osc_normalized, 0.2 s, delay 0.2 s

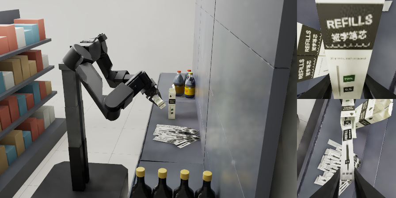R 411 -56 241, 37 50 -78, 80 26 55, 24. L 435 195 94, 65 -33 -68, -76 -28 -59, 46. Camera 558 -1766 840, -10 93 -34, 99 10 0

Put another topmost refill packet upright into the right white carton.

[0.002, 0.030, -0.016, 0.000, 0.000, 0.000, 0.61, 0.000, 0.000, 0.000, 0.000, 0.000, 0.000, 0.17]
